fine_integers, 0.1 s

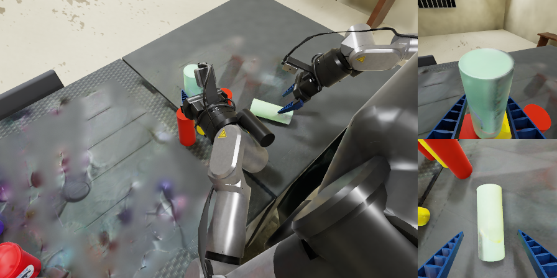R 332 -233 80, 40 35 -85, 46 -88 -14, 87. L 482 33 214, 92 -29 -25, -30 -95 0, 53. Camera 66 363 767, 40 -38 -84, -68 -74 1
33227,-23291,8001,-27240,-6127,-7121,8735,48215,3332,21400,23147,-3515,17963,5296

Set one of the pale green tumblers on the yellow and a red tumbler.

33448,-23109,7471,-27226,-6136,-7131,8786,48206,3340,21231,23147,-3515,17962,7056
